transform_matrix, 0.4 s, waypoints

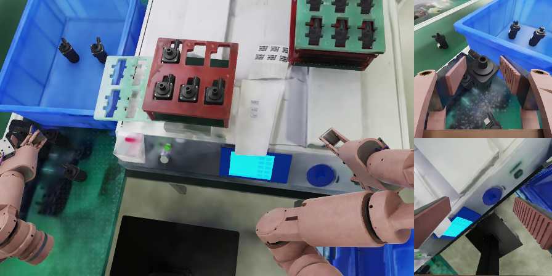R 390 -454 255, 29 -1 -96, -67 -72 -19, 81. L 381 312 202, 66 50 -56, 59 -80 -2, 49. Camera 202 -239 875, 31 11 -94, 14 -99 -7
right matrix: 0.683 -0.671 0.290 0.390 -0.698 -0.716 -0.012 -0.454 0.216 -0.194 -0.957 0.255; gripper: 0.081
left matrix: 0.455 0.595 0.663 0.381 0.319 -0.804 0.502 0.312 0.832 -0.016 -0.555 0.202; gripper: 0.049

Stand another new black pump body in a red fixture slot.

right matrix: 0.683 -0.671 0.290 0.390 -0.698 -0.716 -0.012 -0.454 0.215 -0.195 -0.957 0.255
left matrix: 0.600 0.174 0.781 0.427 0.099 -0.985 0.143 0.181 0.794 -0.008 -0.608 0.288; gripper: 0.006
